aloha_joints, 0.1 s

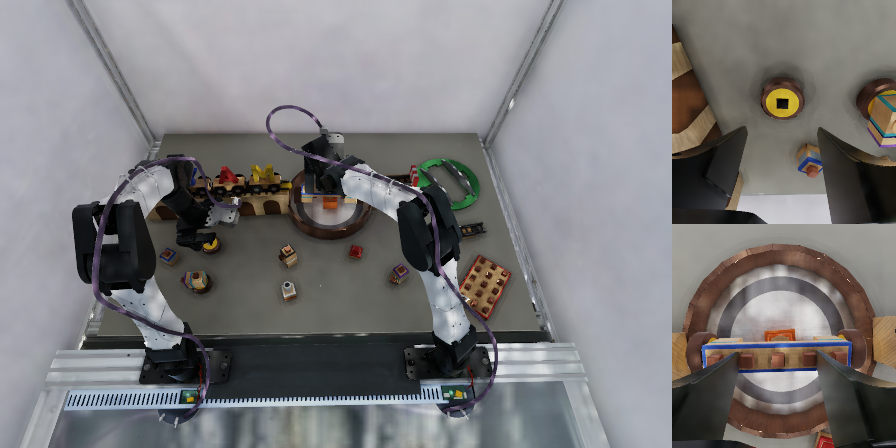R joints 37 122 100 -29 27 27, 467 -31 102, 72 0 -70, 0 -100 0, 78. L joints 3 103 76 -65 15 96, 326 313 64, -2 -26 -96, -100 4 1, 71. Camera -184 -23 902, 54 -2 -84, -2 -100 2
[0.058, 1.806, 1.325, -1.133, 0.269, 1.669, 0.85, 0.637, 2.134, 1.753, -0.502, 0.465, 0.473, 0.92]

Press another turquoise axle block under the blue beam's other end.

[0.058, 1.806, 1.325, -1.133, 0.269, 1.669, 0.85, 0.635, 2.136, 1.760, -0.498, 0.466, 0.468, 0.44]
